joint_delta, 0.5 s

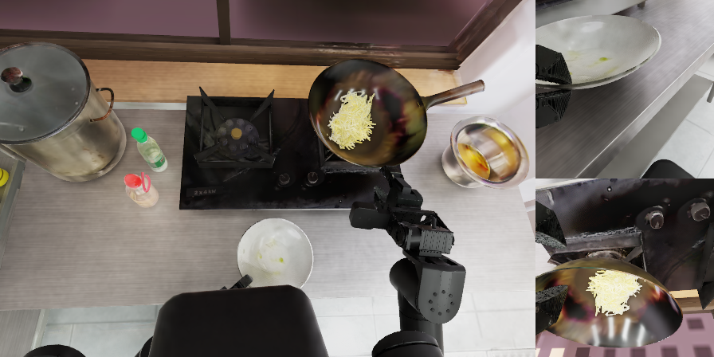R joints 24 -22 -19 -142 63 12 70, 404 -369 334, 71 -6 -70, 69 -8 72, 44. L joints 36 22 -30 -112 -101 -12 -19, 174 -30 66, 46 -58 -67, -41 53 -74, 6. Camera 142 -9 1076, 33 -8 -94, -3 -100 8

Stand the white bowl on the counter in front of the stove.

R500500500500500500500501 L469484496552499495521494
